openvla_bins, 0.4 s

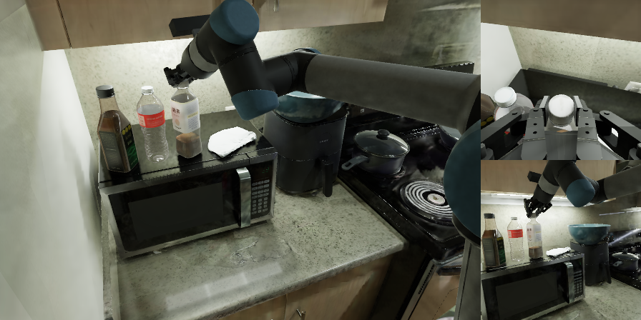R -142 -194 764, -48 12 87, 81 -33 49, 29. Camera 748, 0 -84 -55

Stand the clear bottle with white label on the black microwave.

128 128 128 128 128 128 0
